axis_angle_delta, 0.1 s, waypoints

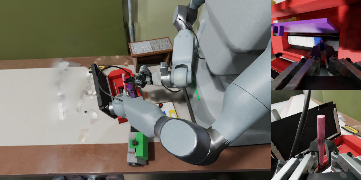R 399 -73 218, 91 -25 -32, -30 -95 -12, 13. L 391 -21 52, -8 -49 -87, -17 86 -48, 7. Camera 379 439 911, -3 -54 -84, -100 8 -1

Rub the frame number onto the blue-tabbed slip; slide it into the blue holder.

right position: -0.2 0.2 -3.4; rotation: 0.10 0.34 -0.93 0.9; gripper: 0.0
left position: 0.2 0.0 0.1; rotation: -0.25 -0.78 0.57 0.2; gripper: 0.0
